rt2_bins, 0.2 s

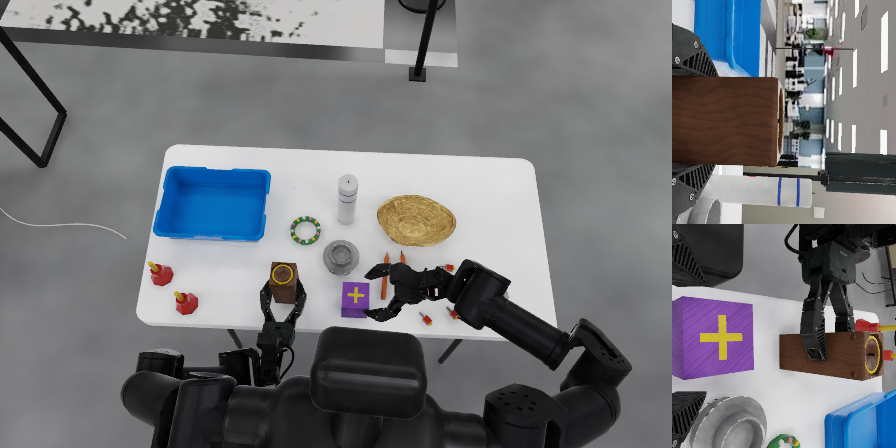R 356 -25 95, -2 71 -71, 100 3 0, 93. L 377 196 92, 100 2 1, 2 -100 1, 65. Camera -26 35 1298, 44 3 -90, 9 -100 1

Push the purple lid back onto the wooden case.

0 127 138 120 128 128 130 33 128 128 128 128 128 128 134
